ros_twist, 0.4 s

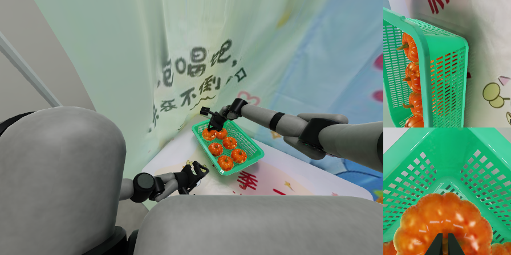R 591 -42 130, 15 44 -89, 95 -32 0, 4. L 301 22 147, 36 -73 -58, -26 52 -81, 89. Base. Camera 66 61 686, 69 0 -72, 0 -100 1

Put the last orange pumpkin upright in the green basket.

right_twist: {linear: {x: 0.013, y: 0.005, z: -0.035}, angular: {x: 0.00, y: 0.01, z: -0.04}}
right_gripper: {position: 0.000}
left_twist: {linear: {x: 0.000, y: 0.000, z: 0.000}, angular: {x: 0.00, y: 0.00, z: 0.00}}
left_gripper: {position: 0.090}
cmd_vel: {linear: {x: 0.000, y: 0.000}, angular: {z: 0.000}}
